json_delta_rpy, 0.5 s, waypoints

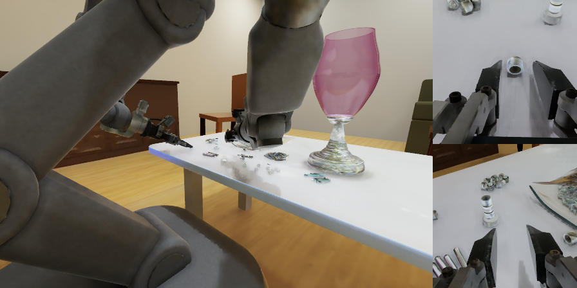R 267 42 58, 47 81 -34, 87 -50 0, 30. L 199 212 18, 86 -24 -45, -27 -96 1, 29. Camera -287 -452 217, 68 70 -23, 72 -70 0

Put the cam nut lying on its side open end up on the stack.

{"right": {"position": {"x": 0.0, "y": 0.1, "z": -0.1}, "rotation": {"roll": 0.0, "pitch": 0.1, "yaw": 0.0}, "grip": 0.33}, "left": {"position": {"x": 5.5, "y": 0.5, "z": -6.8}, "rotation": {"roll": 0.4, "pitch": -0.2, "yaw": 0.3}, "grip": 0.27}}
